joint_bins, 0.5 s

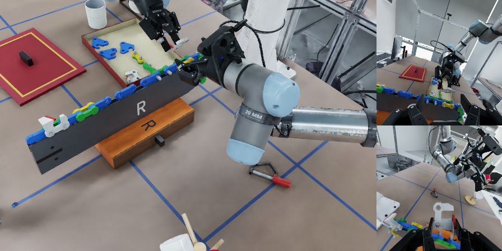R joints 34 -65 103 -27 122 -13, 375 -23 276, 2 82 -57, 94 18 28, 52. L joints -47 -120 -87 -195 -133 -45, 419 93 347, -10 -95 -29, -95 1 31, 86. Camera 936 621 904, -47 -46 -75, -75 66 7

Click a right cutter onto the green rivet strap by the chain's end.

142 164 80 194 143 47 36 128 128 128 128 128 128 250
